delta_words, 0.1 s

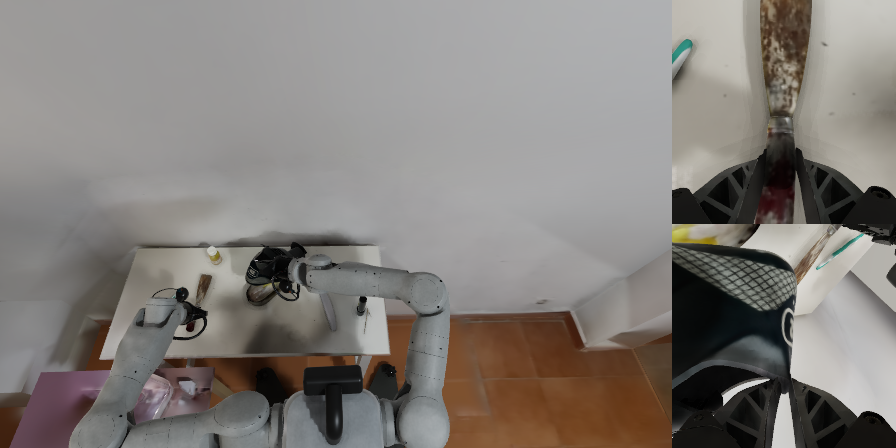R -240 1036 561, -82 44 37, -58 -60 -56, 8. L -472 1195 452, 1 92 39, 100 0 -3, 23. Camera 1212, 2 82 57, 100 -2 0

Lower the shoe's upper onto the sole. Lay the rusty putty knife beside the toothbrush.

R left 20 down 33 near 27 tipaway 9 tipright 10 close 8 L right 1 down 2 away 1 tipaway 0 close 23
